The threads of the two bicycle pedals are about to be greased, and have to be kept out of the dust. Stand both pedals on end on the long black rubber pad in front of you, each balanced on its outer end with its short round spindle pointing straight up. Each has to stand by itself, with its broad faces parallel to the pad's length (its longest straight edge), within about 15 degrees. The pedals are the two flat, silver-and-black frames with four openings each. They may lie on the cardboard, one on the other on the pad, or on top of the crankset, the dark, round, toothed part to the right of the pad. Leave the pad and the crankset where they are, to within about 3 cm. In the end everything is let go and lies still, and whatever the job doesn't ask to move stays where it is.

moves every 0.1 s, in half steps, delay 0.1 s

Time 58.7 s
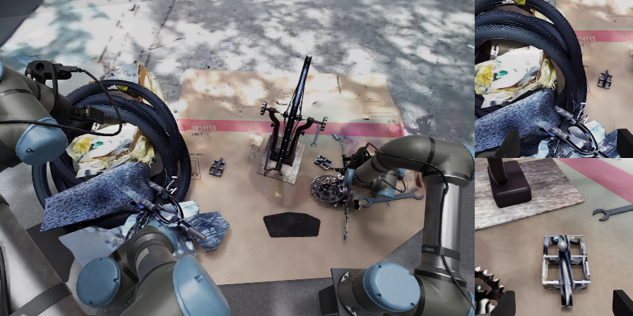C556 R639805442444569547564500577087 L397638370502588548600498500088

R442546558
R435550562500500503500
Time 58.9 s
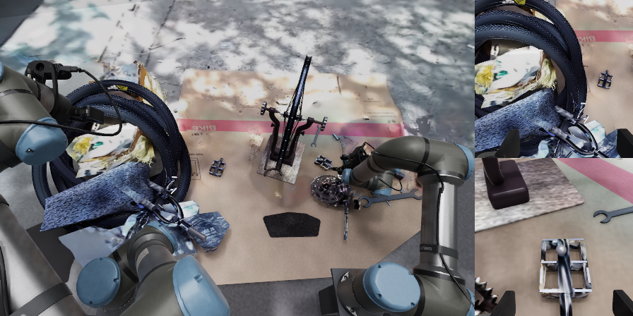C556 R636808446444569547564500577087 L397638370502588548600498500088

R446554550
R460554536
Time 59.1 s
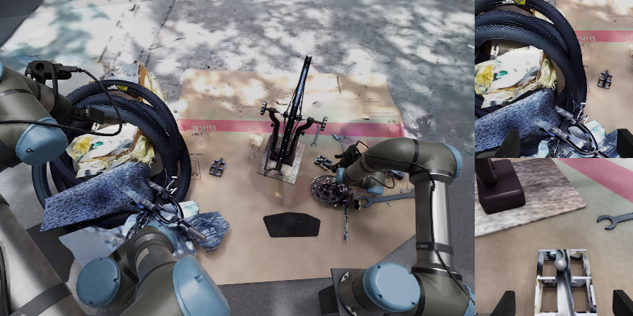C556 R630813452444568547564501577087 L397638370502588548600498500088

R475548520
R479546516
